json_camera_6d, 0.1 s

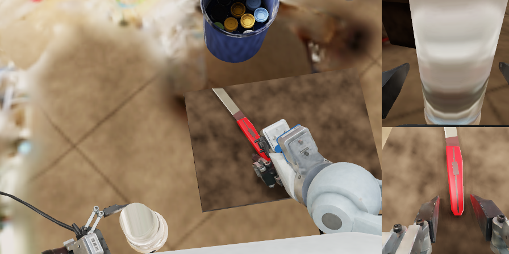R 133 44 1056, -23 -18 96, 85 -51 11, 38. L -90 190 1101, 86 -34 39, 45 86 -23, 96. Camera 1205, 0 -26 -97
{"right": {"position": [0.133, 0.044, 1.056], "rotation": [-0.468, -0.842, -0.269, 0.853, -0.510, 0.113], "gripper": 0.038}, "left": {"position": [-0.090, 0.190, 1.101], "rotation": [0.255, -0.371, -0.893, 0.446, 0.864, -0.231], "gripper": 0.096}}

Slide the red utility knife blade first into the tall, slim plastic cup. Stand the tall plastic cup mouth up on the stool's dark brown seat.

{"right": {"position": [0.133, 0.043, 1.064], "rotation": [-0.471, -0.841, -0.269, 0.852, -0.512, 0.110], "gripper": 0.038}, "left": {"position": [-0.086, 0.186, 1.102], "rotation": [0.255, -0.367, -0.895, 0.446, 0.865, -0.228], "gripper": 0.095}}
